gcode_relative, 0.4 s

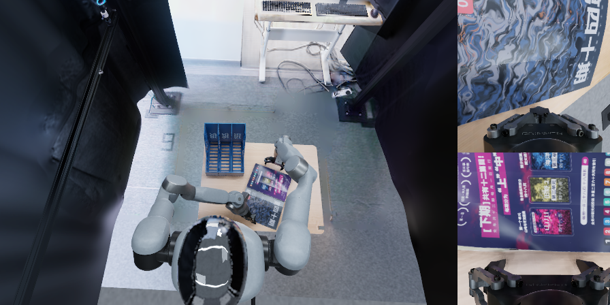R 496 -309 1, -15 5 -99, 31 95 0, 102. L 126 -190 8, -34 -48 -81, -26 -78 57, 0. Camera 44 -26 1456, 35 2 -94, 5 -100 0

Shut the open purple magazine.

T1 G91 G1 X-20.0 Y7.5 Z-0.6 A0.7 B1.6 C0.1 S101.8
